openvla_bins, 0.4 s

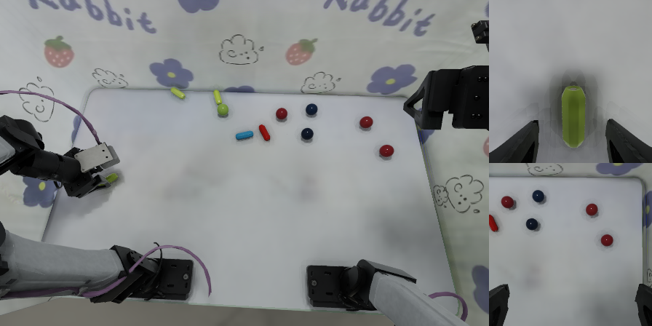R 289 -82 322, 3 -16 99, 100 2 -3, 90. L -383 38 598, 16 23 96, 58 76 -28, 49. Camera 606, -2 -33 -94

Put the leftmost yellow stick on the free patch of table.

128 128 128 128 128 128 255 128 131 134 128 128 128 138
